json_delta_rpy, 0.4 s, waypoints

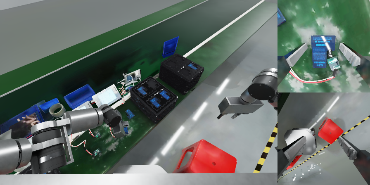R 409 -451 240, 1 0 -100, 1 -100 0, 67. L 438 100 19, 6 -25 -97, -97 -24 0, 66. Base. Camera 83 -1 856, 63 0 -78, 0 -100 -1

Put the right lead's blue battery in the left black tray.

{"right": {"position": {"x": -0.5, "y": -0.7, "z": -1.2}, "rotation": {"roll": -0.1, "pitch": 0.2, "yaw": 0.0}}, "left": {"position": {"x": 0.4, "y": 0.2, "z": -4.6}, "rotation": {"roll": -0.1, "pitch": -0.1, "yaw": 0.1}, "grip": 0.78}, "base": {"forward": -0.1, "left": 0.0, "turn_left": 0.0}}
